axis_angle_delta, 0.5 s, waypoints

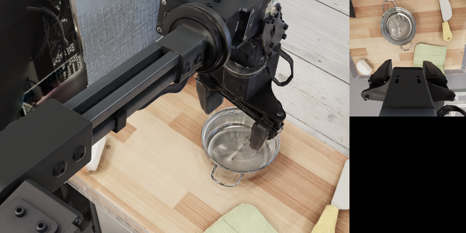R 296 30 159, 7 3 -100, -8 -100 -3, 56. Camera 2 -139 591, 47 40 -79, 65 -76 0

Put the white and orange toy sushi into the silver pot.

position: -1.7 5.1 -2.0; rotation: 0.09 0.13 0.99 8.4
